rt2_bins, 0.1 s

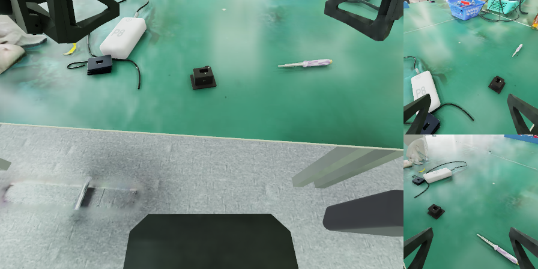R 505 -181 177, 68 61 -41, 67 -74 0, 99. L 505 179 177, 67 -61 -41, -67 -74 0, 100. Base. Camera 218 25 292, 50 1 -86, 0 -100 -1

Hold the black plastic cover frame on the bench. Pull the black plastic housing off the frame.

0 128 128 128 128 128 128 2 128 128 128 128 128 128 2 132 128 128
